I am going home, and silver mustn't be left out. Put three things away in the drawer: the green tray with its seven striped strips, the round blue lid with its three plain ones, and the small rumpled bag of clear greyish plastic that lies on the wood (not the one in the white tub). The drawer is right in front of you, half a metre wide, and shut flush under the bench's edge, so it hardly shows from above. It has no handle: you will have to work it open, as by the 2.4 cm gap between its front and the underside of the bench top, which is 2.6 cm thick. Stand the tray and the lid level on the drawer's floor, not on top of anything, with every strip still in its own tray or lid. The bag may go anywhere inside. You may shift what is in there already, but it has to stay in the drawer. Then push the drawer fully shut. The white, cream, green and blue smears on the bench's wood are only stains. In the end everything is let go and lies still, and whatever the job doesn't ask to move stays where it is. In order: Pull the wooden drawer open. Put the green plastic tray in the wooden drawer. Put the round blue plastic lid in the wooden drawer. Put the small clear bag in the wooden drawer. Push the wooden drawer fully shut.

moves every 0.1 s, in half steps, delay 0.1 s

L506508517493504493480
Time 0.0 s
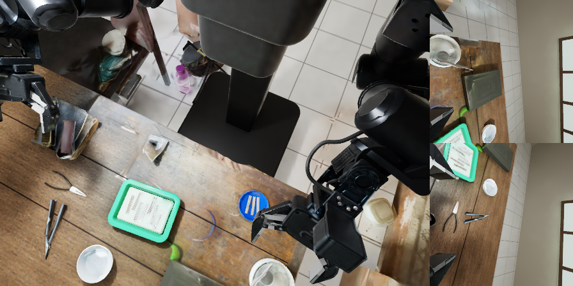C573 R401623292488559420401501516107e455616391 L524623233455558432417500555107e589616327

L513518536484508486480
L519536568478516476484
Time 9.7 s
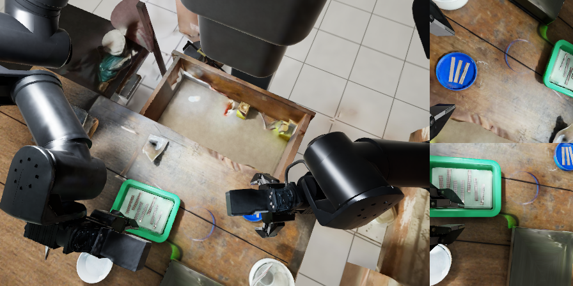C573 R449661245520598492469499405028e418595328 L523664261470596498495500600101e607599284

R504534502 L503552501
R506522501 L504540502
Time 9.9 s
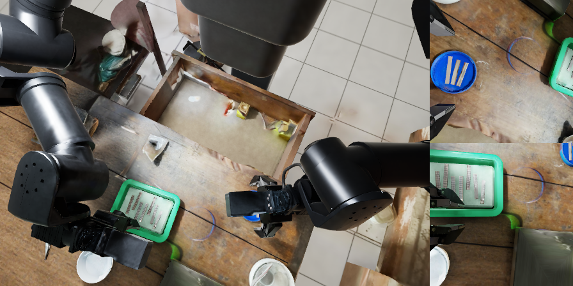C573 R448665245520598493469499405028e419596328 L523670261471596498495500600101e607600285

R506516501 L504530502
R506508501 L503520501
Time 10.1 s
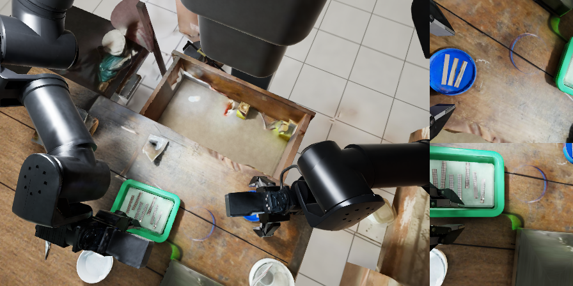C573 R448667245520598493468500405028e420596328 L523673261471596499495500600101e607600286

R506504501 L503514501
R504502500 L502508499
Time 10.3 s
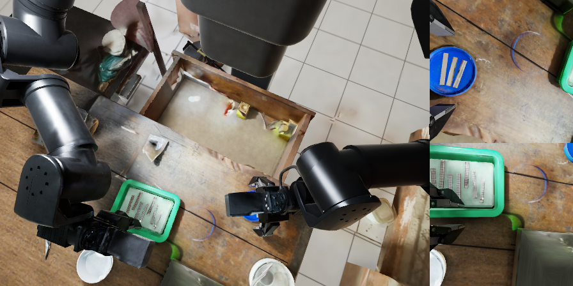C573 R448667245520598493469500405028e420597328 L524675261471596499495500600101e607600286

L500504500
hold
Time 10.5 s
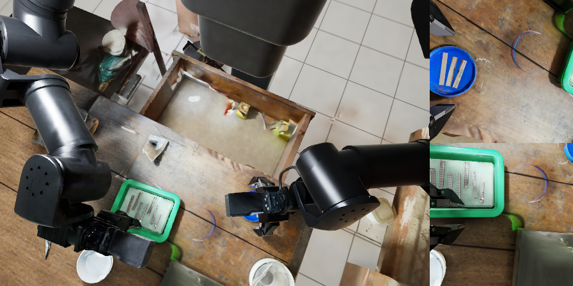C573 R448667245520598493468500405028e420597328 L524675262471596499495500600101e607601287

R504500500
hold
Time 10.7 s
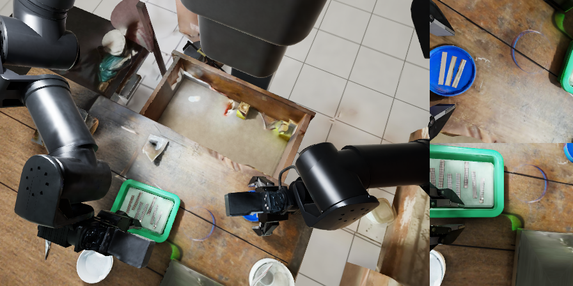C573 R449668245521598493469500405028e420597328 L523675262471596499495500600101e607601287

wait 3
R500500500499500498472 L502500499500500500460
R500500500499500498472 L502500499500500500460
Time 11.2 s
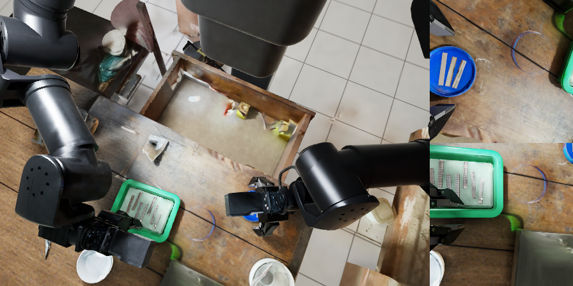C573 R449668245521598493469500405023e420597328 L523675261471596498495500600097e607601287

R498500501500500500483 L502500499500500500468
R498500501500500500490 L500500500500500500481
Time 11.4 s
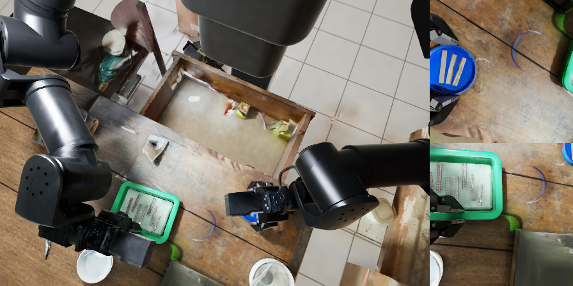C573 R449668245522597493469500405011e420597328 L524675262471596499495500600080e607601287

R498500501500500500490 L500500500500500500481
R498500501500500500490 L502500499500500500481
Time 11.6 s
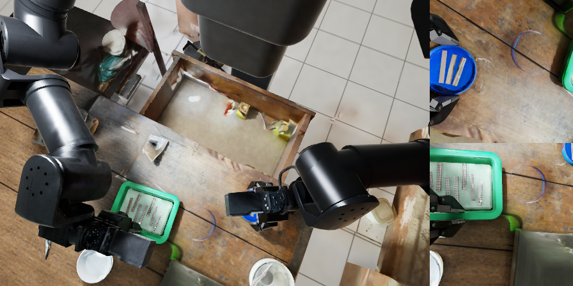C573 R449668245522597493469500405011e420597328 L524675262471596499495500600080e607601287

R498478501 L500480500
R500458500 L500460500
R501430509 L503446524
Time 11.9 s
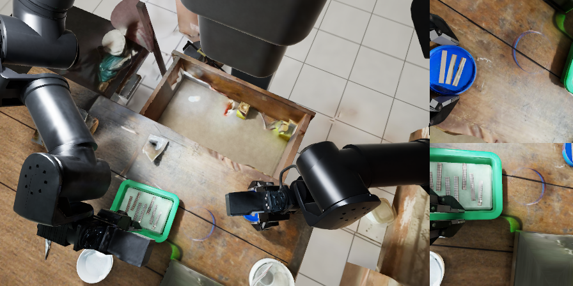C573 R449665246522597494469501405011e419596329 L524674262472596499494500600080e607600287

R504412521498502501490 L509442549
R515438566498504501490 L519464594
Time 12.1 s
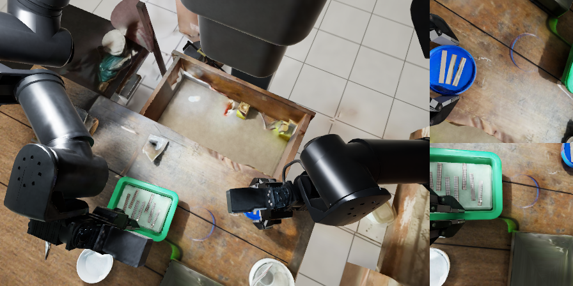C573 R450658247522597494468501405011e417595330 L525668264472596498494500600080e608600287

R526472606497506499490 L523488620
R534500637 L527500638
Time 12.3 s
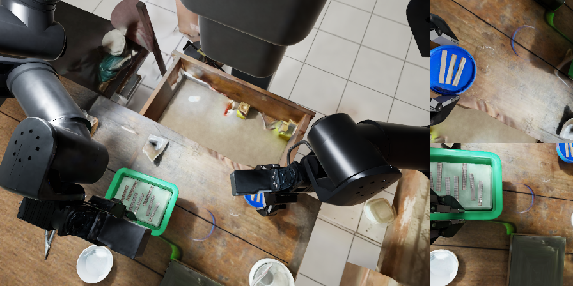C573 R451652254521597491466499406011e414595335 L527665273471596497494502600080e611600293

R534506641502504499490 L528500640
R535504639502506499490 L530504639
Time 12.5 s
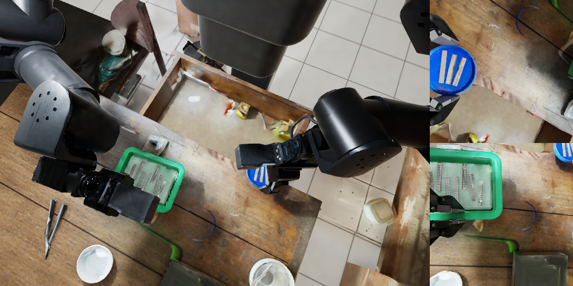C573 R454652267521597491464499407011e411597344 L529665286471596496494502600080e614600301

R536504640 L531508644
R536504640503504498490 L526542628506502501490
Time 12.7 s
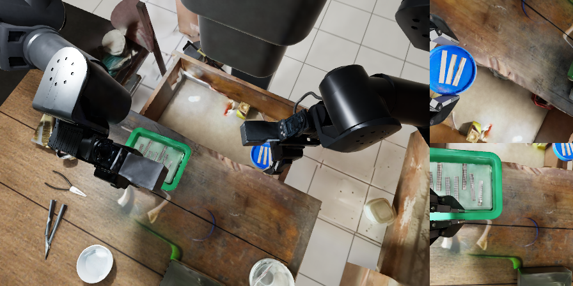C573 R457652280520597490462499408011e409598352 L532666298471596496494503600080e618598309

R537506642503506498490 L523574613506502499490
R538504641503504498490 L525610570504502495490
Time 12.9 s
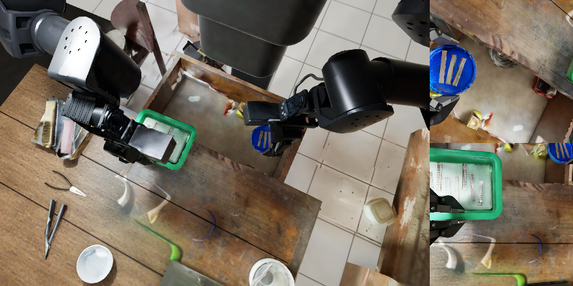C573 R460652293520597490460499408011e407598360 L534670309469595496494502600080e621596315

R538504644503504498490 L512624538e489512497
R537506642503504498490e516500605 L507632507e476526489
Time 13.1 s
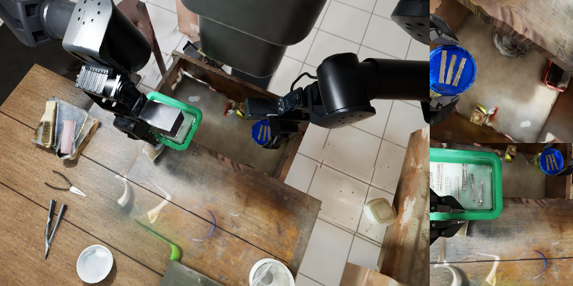C573 R463652306520597489458498409011e407597369 L535681316470595498495500600080e621596317

R539510645505504497490e525498619 L503630498
R539556631507504496490 L501618497
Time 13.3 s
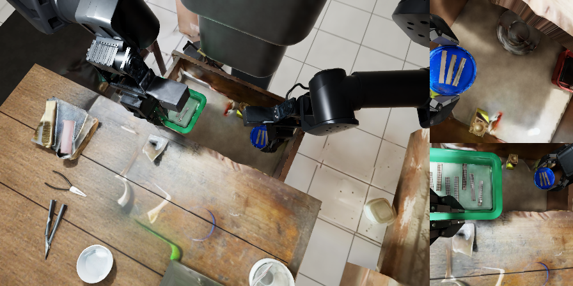C573 R466652318519597487456496410011e408597379 L536695316470596498495500600080e618598317

R532592608508504497490 L502606499
R513620567508504497490 L499582498
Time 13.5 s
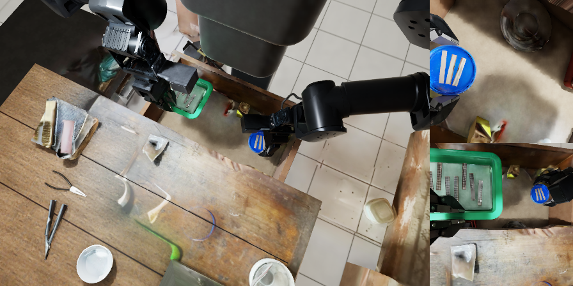C573 R469658329520597487456497410011e412596390 L536706316471596498495500600080e615602317

R505632535506502499490e548506558 L499562498
R495638510e549522529 L496542498
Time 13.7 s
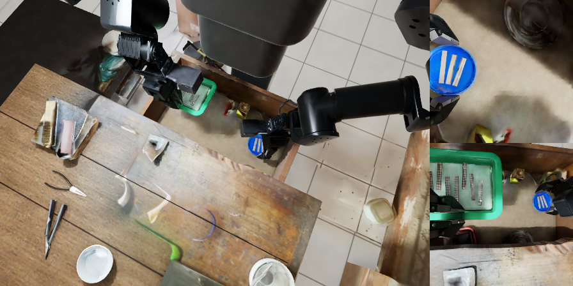C573 R471670334521597488456499410011e416595398 L536714316471596498495500600080e612604317

R499640510 L497530499
R497628507 L497518499
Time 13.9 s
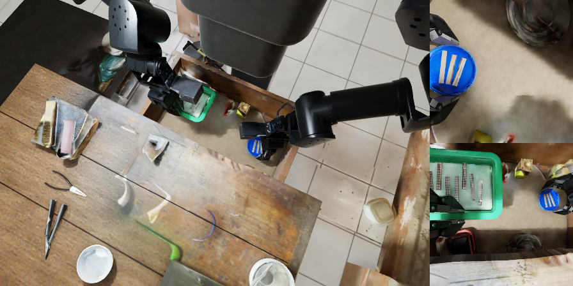C573 R471684335521597489455499411011e420598400 L537718316471596498495500600080e610606317

R497616502 L496512500
R500590500 L494506499
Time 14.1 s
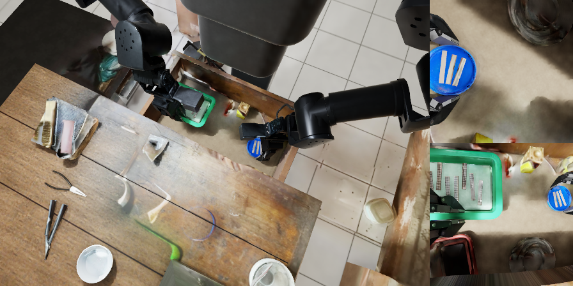C573 R471697335521597489455500411011e423600400 L537720316471596498495501600080e609606318

R499568498 L494502499
R500546496 L494500499
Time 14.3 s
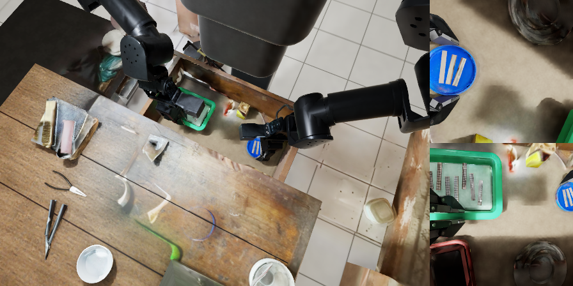C573 R471705336520597489455500411011e426603399 L537720316471596498495500600080e609607318

R500534496 L496500500
R500522496 L496498500
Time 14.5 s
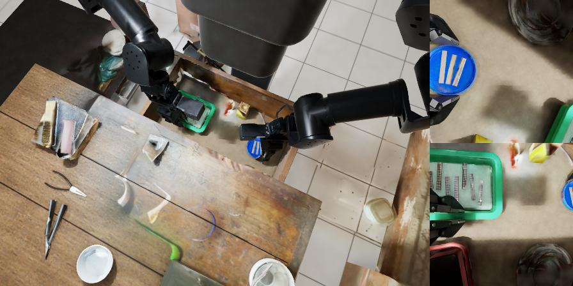C573 R470709336520597490455500411011e428604398 L537720316471596498495501600080e609607318

R501514497
R501506497
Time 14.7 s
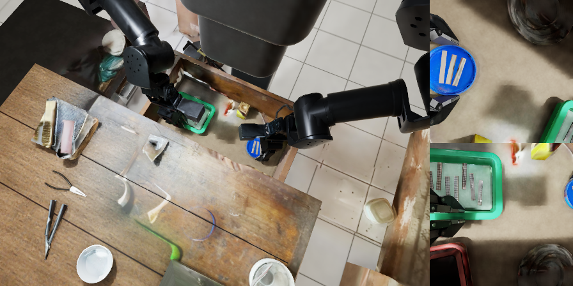C573 R470711335520597490455500411011e428605397 L536720316471596498495501600080e609607318

R502502496
hold
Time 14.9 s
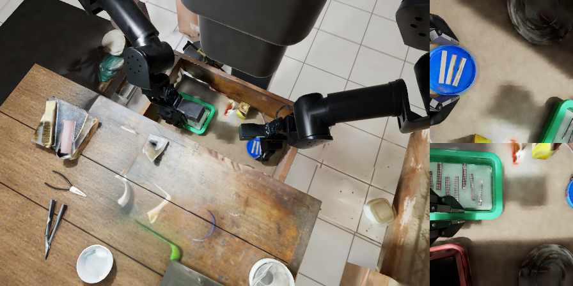C573 R470712335520597490454500411011e429605397 L536720316471596498495501600080e609607318

hold
hold
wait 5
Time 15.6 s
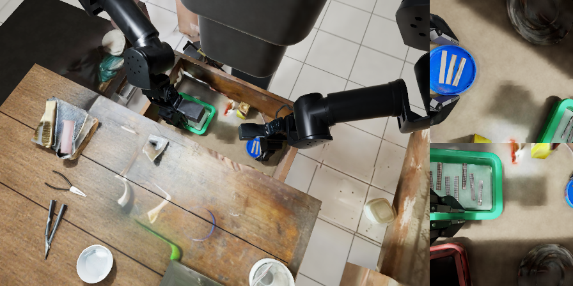C573 R470712335520597489454500411011e429606397 L536720316471596498495501600080e609607318

R500500500500500500517 L500500500500500500522
R500500500500500500517 L500500500500500500522
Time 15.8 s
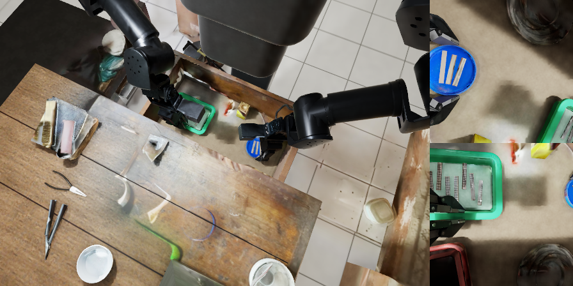C573 R470712335520597489454500411012e429606397 L536720316471596498495501600081e609607318

R500500500500500500514 L500500500500500500518
L500500500500500500505
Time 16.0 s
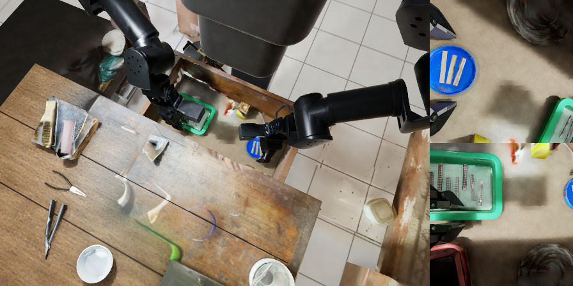C573 R470712335520597489454500411025e429606397 L536720316471596498495501600098e609607318

hold
hold
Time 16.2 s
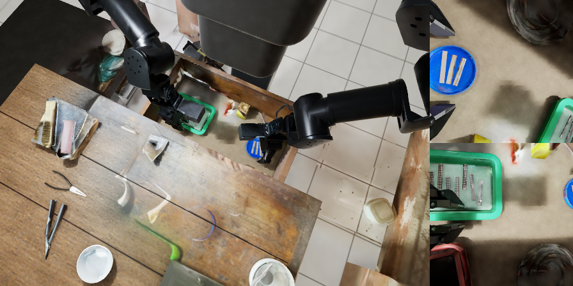C573 R470712335520597489454500411026e429605397 L536720316471596498495501600101e609607317

hold
R500474500 L500476500
R499448503 L500450500
R500414512495510496500 L502416499
